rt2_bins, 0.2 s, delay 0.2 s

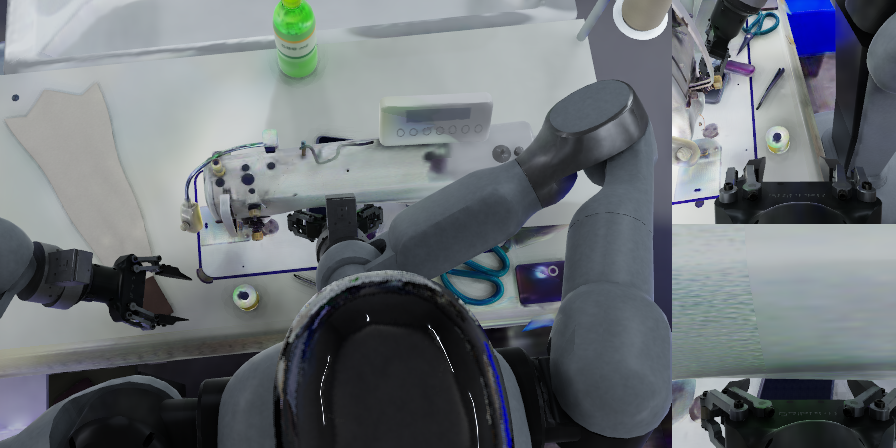R 346 1 28, 58 2 -82, -1 -100 -3, 100. L 201 231 112, -9 -66 -75, -99 14 0, 58. Camera -5 31 1259, 25 -3 -97, -10 -99 0

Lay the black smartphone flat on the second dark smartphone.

0 128 128 123 128 128 128 0 128 128 128 128 128 128 109
